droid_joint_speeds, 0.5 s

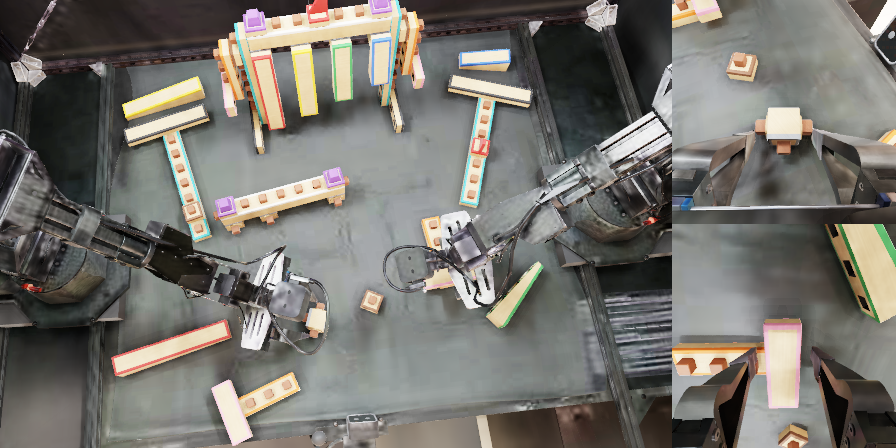R joints 17 3 41 0 45 11, -86 -193 33, -1 0 -100, -100 -10 1, 49. L joints -17 12 47 7 -13 -6, -131 70 32, -24 -67 -70, -94 33 0, 53. Camera -273 25 910, 32 -2 -95, -11 -99 -1

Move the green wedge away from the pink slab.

[0.07, -0.27, -0.07, -0.01, 0.35, -0.12, 0.01, 0.00, 0.00, -0.01, -0.01, 0.01, 0.00, 1.00]
